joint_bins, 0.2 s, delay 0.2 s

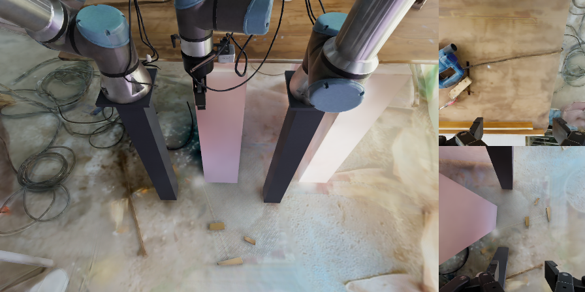R joints 171 -96 143 -137 -90 -13, -79 52 33, 0 0 -100, -100 -7 -1, 61. L joints 72 -126 112 -102 -82 -16, 375 350 406, 45 0 -89, 0 100 0, 88. Camera -616 -16 607, 55 2 -84, 3 -100 0

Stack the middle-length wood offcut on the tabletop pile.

150 129 130 125 128 150 177 128 128 128 128 128 128 255
